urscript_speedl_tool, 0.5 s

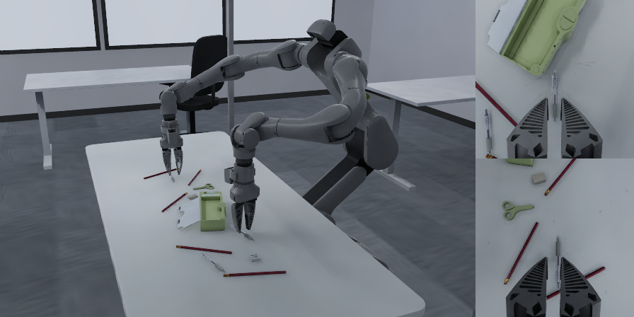R -289 819 2065, 5 99 -12, -97 2 -24, 33. L 20 818 1535, 0 100 0, 81 0 59, 32. Camera 850, 0 34 94, 100 0 0

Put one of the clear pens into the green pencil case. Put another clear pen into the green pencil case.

speedl(in_tool([-0.001, 0.001, 0.006, -0.01, 0.00, 0.00]), a=5) # right
rq_move(184) # right
speedl(in_tool([0.001, 0.004, 0.002, 0.00, 0.00, 0.00]), a=5) # left
rq_move(185) # left
